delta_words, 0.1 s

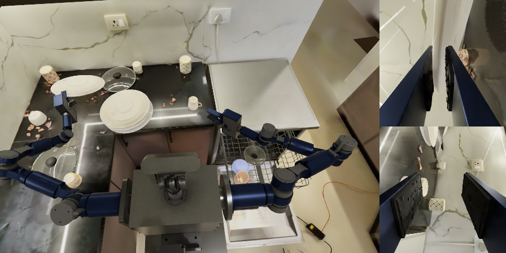R 96 892 635, -78 14 61, -11 -99 8, 40. L -742 904 794, -38 5 92, 2 100 -5, 8. Camera 1032, -1 85 53, 100 1 0

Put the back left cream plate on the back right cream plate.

R right 0 tipaway 0 open 1 L right 34 up 8 near 31 tipaway 1 ccw 1 close 8
